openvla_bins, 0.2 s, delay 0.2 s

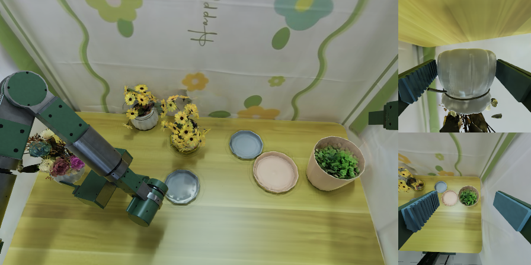R 364 -25 512, 1 -2 100, 100 2 -1, 86. L -345 104 790, -88 -8 47, -36 77 -52, 86. Camera 818, 0 -55 -84

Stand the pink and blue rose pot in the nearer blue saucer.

128 128 128 128 128 128 255 126 113 104 129 141 148 202
